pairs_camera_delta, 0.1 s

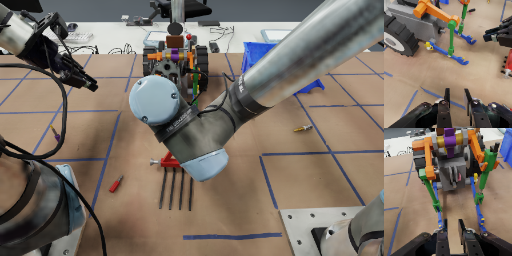R -72 -66 646, -5 -8 100, 99 11 5, 20. L -278 -122 619, 55 41 73, 42 62 -66, 24. Camera 562, 1 -71 -70

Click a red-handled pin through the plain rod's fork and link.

R: position x=-70 y=+83 z=-36 rotation rx=-23.0 ry=+2.2 rz=+6.8 grip=+3 | L: rotation rx=+0.0 ry=+0.0 rz=-0.1 grip=-1
